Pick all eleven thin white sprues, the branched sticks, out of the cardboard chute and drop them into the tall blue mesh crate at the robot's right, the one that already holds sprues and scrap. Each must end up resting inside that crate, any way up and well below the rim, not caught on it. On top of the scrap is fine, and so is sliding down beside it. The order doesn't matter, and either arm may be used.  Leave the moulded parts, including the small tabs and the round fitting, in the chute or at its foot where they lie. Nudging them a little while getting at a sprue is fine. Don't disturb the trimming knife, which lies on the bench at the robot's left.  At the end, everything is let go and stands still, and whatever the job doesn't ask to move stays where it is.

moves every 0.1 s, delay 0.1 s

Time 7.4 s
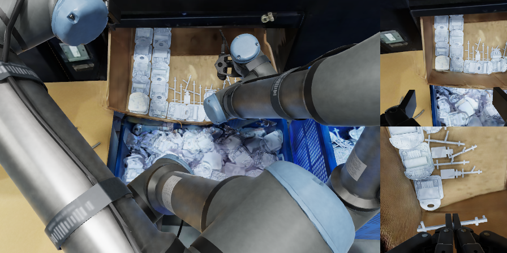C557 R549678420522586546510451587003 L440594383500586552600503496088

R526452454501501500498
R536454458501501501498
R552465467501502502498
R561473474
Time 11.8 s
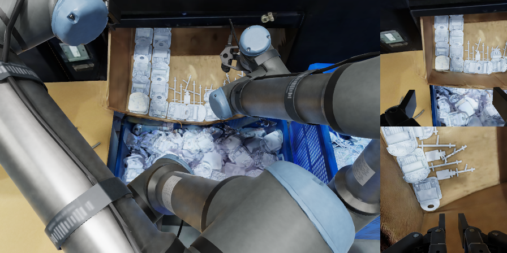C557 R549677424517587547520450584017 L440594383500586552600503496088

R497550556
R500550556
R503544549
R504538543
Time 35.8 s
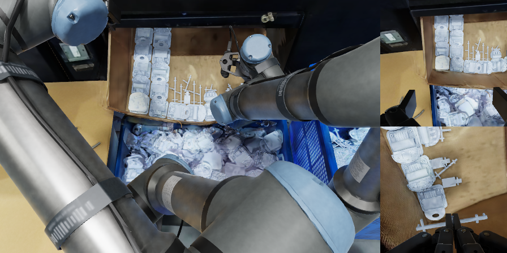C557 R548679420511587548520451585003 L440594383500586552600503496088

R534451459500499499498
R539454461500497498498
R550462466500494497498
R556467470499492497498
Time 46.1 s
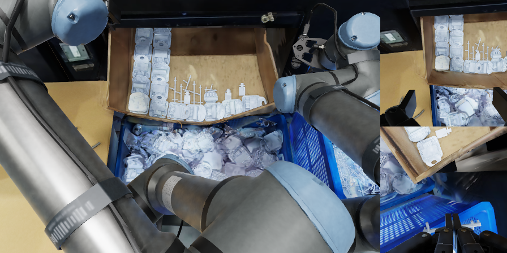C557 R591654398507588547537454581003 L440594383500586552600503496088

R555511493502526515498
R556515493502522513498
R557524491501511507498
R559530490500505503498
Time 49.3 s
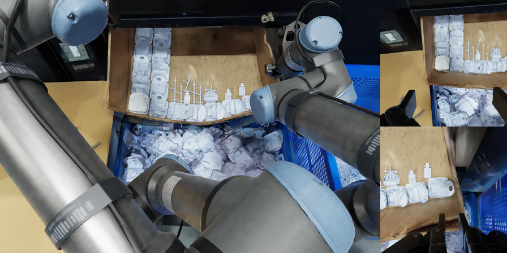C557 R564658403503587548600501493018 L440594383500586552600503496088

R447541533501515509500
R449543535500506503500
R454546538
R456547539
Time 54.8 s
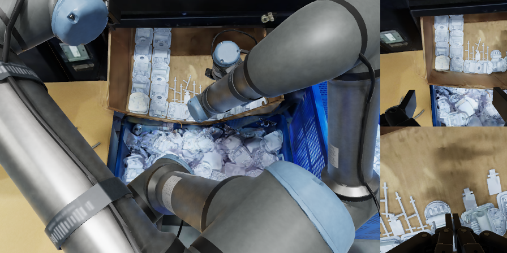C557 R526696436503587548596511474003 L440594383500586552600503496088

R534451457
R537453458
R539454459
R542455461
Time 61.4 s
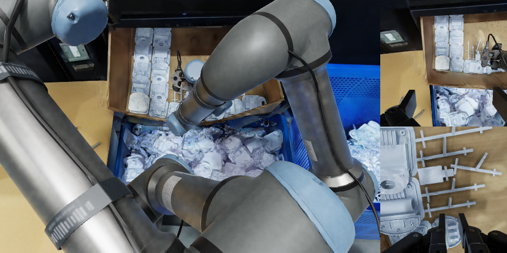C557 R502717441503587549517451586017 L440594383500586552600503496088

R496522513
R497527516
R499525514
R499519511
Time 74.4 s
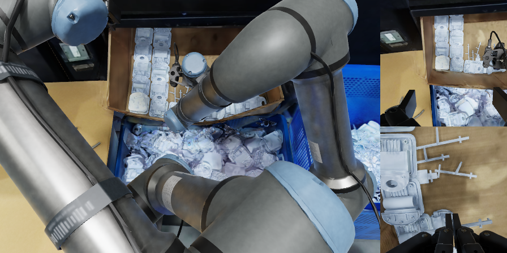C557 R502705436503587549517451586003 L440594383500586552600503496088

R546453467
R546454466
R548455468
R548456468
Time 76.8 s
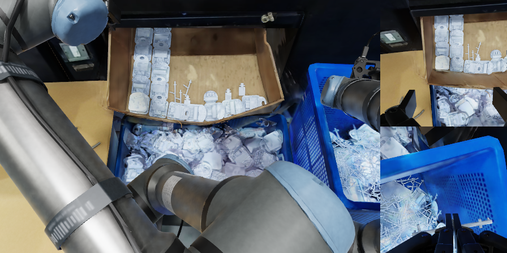C557 R630670393502587549533453582003 L440594383500586552600503496088

R511513497500500500515
R507509497499500500515
R502503499500500500514
R502502499
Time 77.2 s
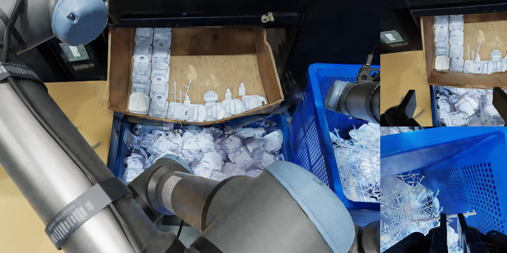C557 R634675392502587549533453582016 L440594383500586552600503496088

hold
hold
hold
hold
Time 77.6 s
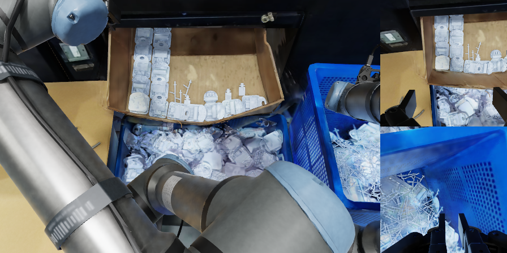C557 R635675392502587549533453582017 L440594383500586552600503496088

R492491503
R484481505
R470468509
R462463511
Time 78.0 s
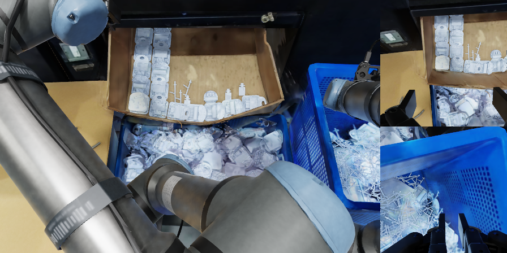C557 R631671392502587549534454582017 L440594383500586552600503496088

R447461513
R440463512
R431471511500502501500
R430479509500504502500
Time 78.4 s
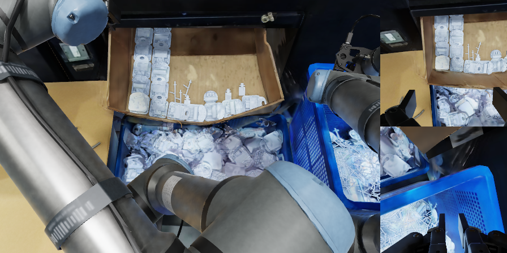C557 R612658396502587549534453582017 L440594383500586552600503496088

R426488508500505503500
R426492507500505503500
R426501508500505503500
R427507510500505502500
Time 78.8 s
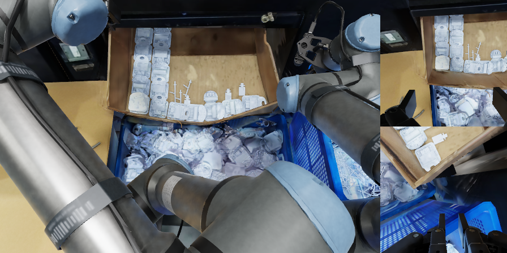C557 R585653399502587548540455580017 L440594383500586552600503496088

R429516516500505502500
R432521520500504502500
R435528525501504502500
R437529527501503502500
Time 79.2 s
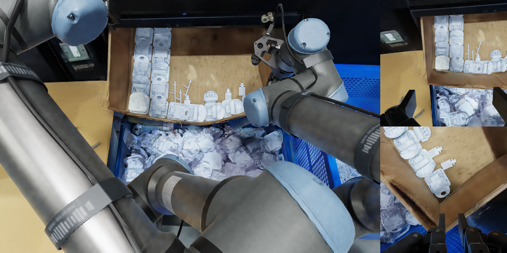C557 R559659404503588548546456577017 L440594383500586552600503496088

R440533530
R442535531
R444538533
R445538534
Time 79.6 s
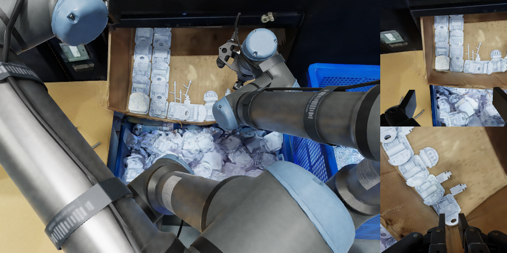C557 R537672414503587549548456576017 L440594383500586552600503496088

R448540535
R448541536
R450542536
R450542537
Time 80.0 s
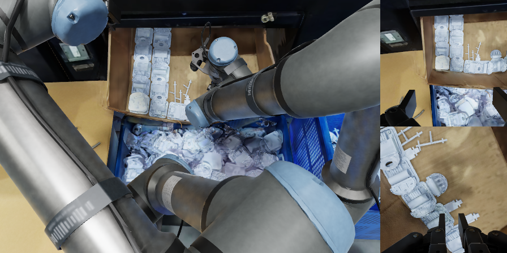C557 R517687426503587549548456576017 L440594383500586552600503496088

R452543537
R452544537
R458540533
R463535529
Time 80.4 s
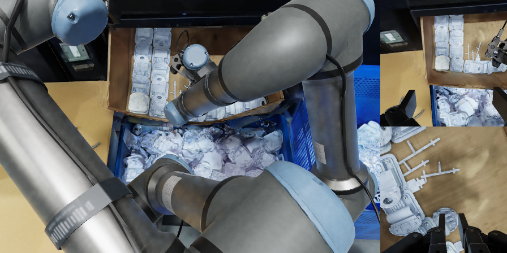C557 R500703439503587549548456576017 L440594383500586552600503496088

R473526522
R478520517
R487512510
R491508507
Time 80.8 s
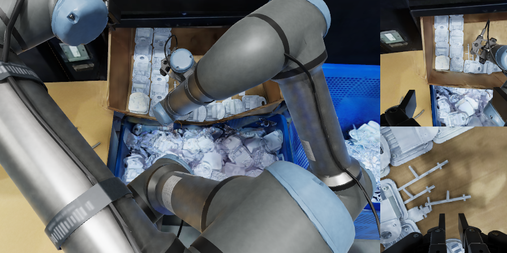C557 R490712447502587549549456576017 L440594383500586552600503496088

R497504502
R498501501
hold
hold
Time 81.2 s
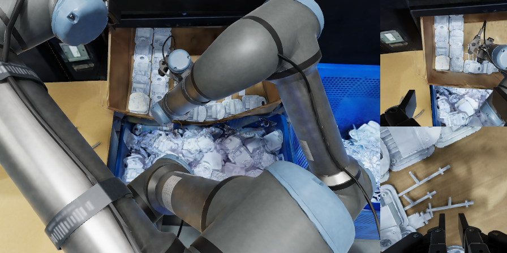C557 R488713448503587549548456576017 L440594383500586552600503496088

hold
R497505505
R496511510
R496521515500499500500
R497526518
R498524515
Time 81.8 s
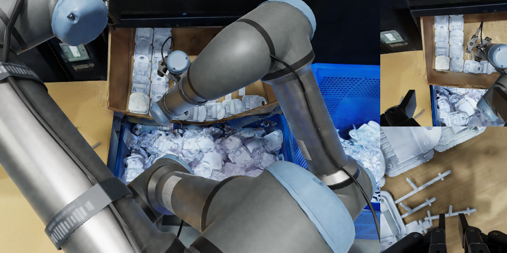C557 R487718452502587549548456576017 L440594383500586552600503496088

R500518512
R501510506
R501507504
R500503502500500499483
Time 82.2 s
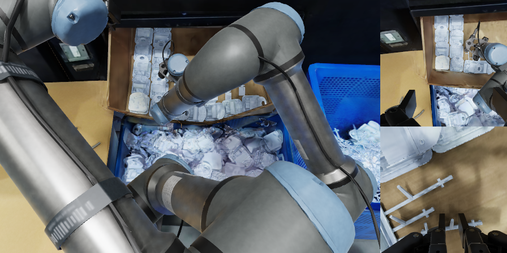C557 R486724456502587549548456576017 L440594383500586552600503496088

R500502501500500499483
R501501501500500500485
hold
hold
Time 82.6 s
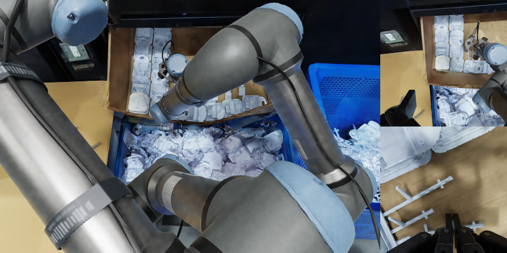C557 R486724456502587549548456576003 L440594383500586552600503496088

hold
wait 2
R500496498
R500491496
R499481492
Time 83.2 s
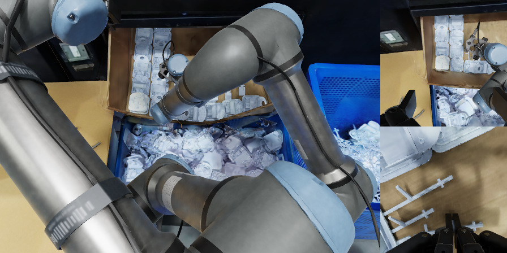C557 R487724456502587549548456576003 L440594383500586552600503496088

R498474490
R497470488
R497469487
R497479491
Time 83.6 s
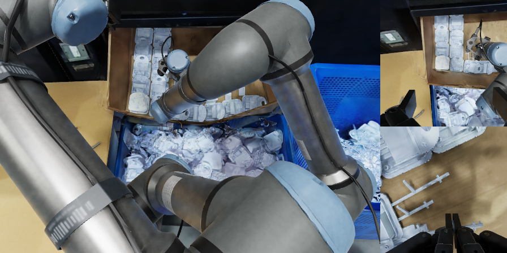C557 R487716452502587548548456576003 L440594383500586552600503496088

R498490496
R499498500
hold
hold
R499498501
R499498501
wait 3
R507492494
R515485487
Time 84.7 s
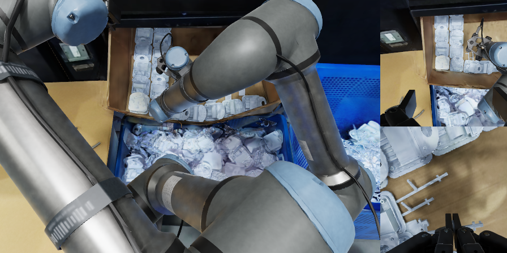C557 R486712450502587549548456576003 L440594383500586552600503496088

R527474476
R534468472
R542461465
R546458463
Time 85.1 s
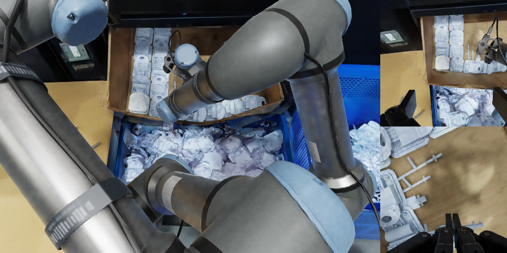C557 R496702442502587549548456576003 L440594383500586552600503496088

R550457461
R551457462
R552459462
R552459462
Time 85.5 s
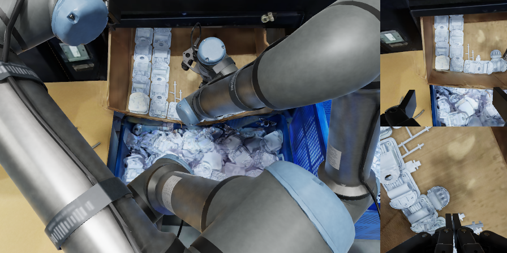C557 R515687429502587549548456576003 L440594383500586552600503496088

R553461463
R554461464
R557463466
R558464466
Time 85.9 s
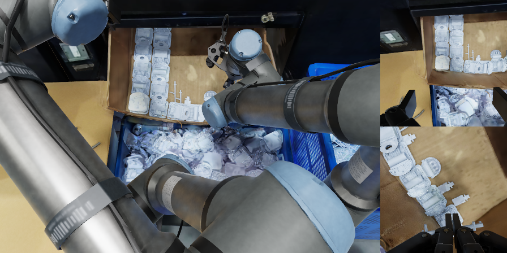C557 R535672416502587549548456576003 L440594383500586552600503496088

R561467468500499499498
R562469469500497498498
R565473473499496498498
R567476475499496498498
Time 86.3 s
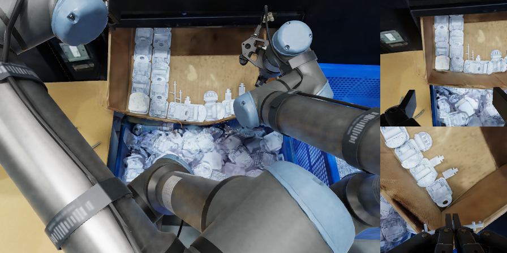C557 R557659405502587549545455577003 L440594383500586552600503496088

R571484481499496497498
R573488486500495497498
R575497490500494497498
R575502492500494497498
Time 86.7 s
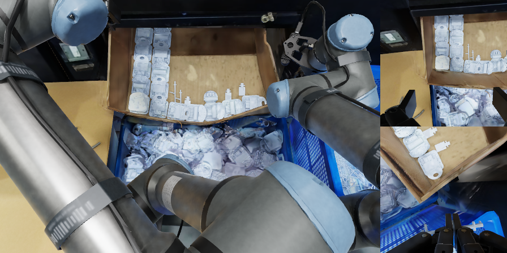C557 R583653399503587548539454580003 L440594383500586552600503496088

R574512492500495497498
R573517492500495497498
R570527490500497498498
R567533489
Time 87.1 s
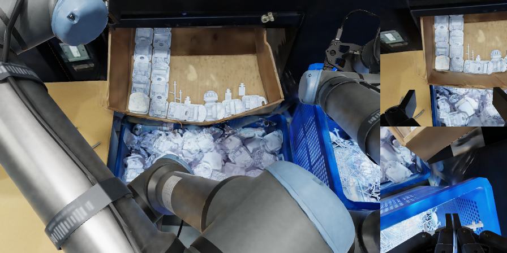C557 R611658396503587549532453582003 L440594383500586552600503496088

R555537489
R545536490
R529529492
R521524493
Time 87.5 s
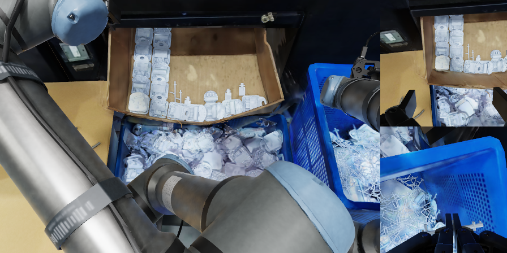C557 R630670393503587549531453582003 L440594383500586552600503496088

R510514496500500501515
R506510497500500501515
R502503499500500500514
R501502500
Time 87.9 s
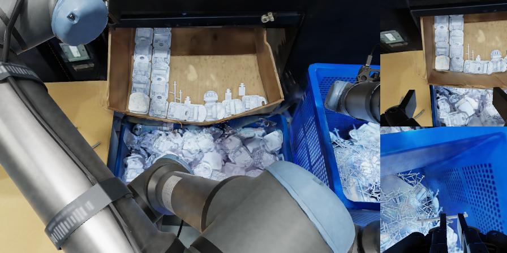C557 R634675392502587549531453582016 L440594383500586552600503496088

hold
hold
hold
hold
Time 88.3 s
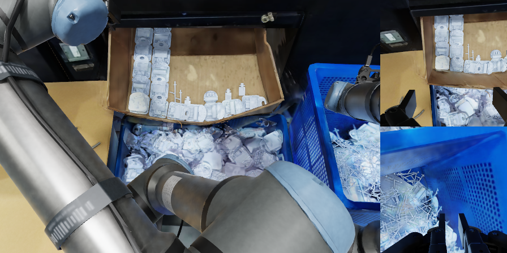C557 R635675392503587549531453582017 L440594383500586552600503496088

R492491502
R485481504
R470468508
R462463510
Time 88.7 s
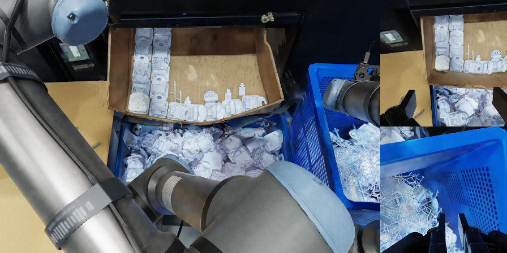C557 R631671392503587549531453583017 L440594383500586552600503496088

R446461513
R438463512
R429471511500497499500
R427478509500495498500
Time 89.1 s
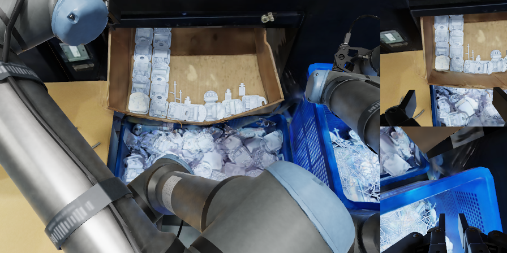C557 R611658396503587549531453583017 L440594383500586552600503496088

R424488508499494497500
R424493507500494497500
R424504508500495497500
R425510510500495497500
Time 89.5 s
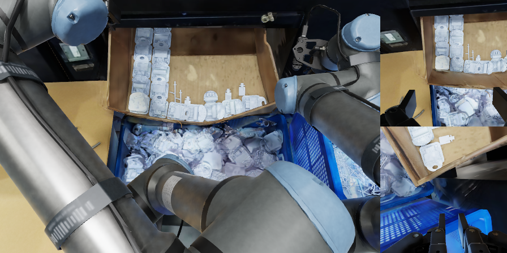C557 R583653399502587549523452585017 L440594383500586552600503496088

R427520514499496497500
R429525517499495497500
R432532520500496498500
R434534521500497499500
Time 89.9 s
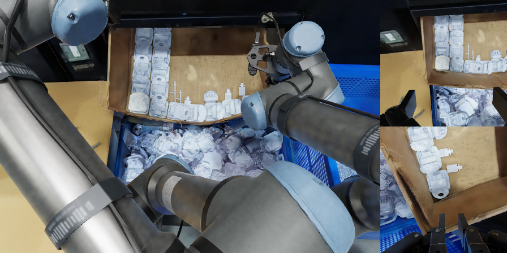C557 R556661403503587548516452586017 L440594383500586552600503496088

R437538523
R438539524
R440542526
R441543526
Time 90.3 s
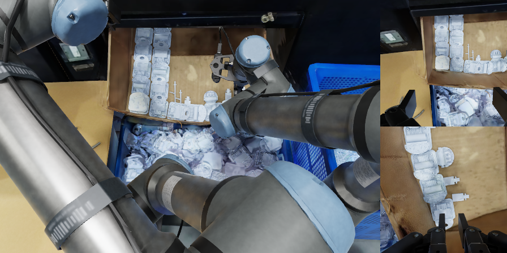C557 R533675411502587548515452586017 L440594383500586552600503496088

R442545527
R443545527
R444546528
R445547528
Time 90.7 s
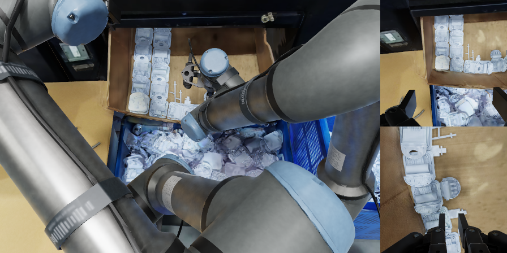C557 R511691420502587548515452586017 L440594383500586552600503496088

R446548529
R447549528
R454543525
R460538522
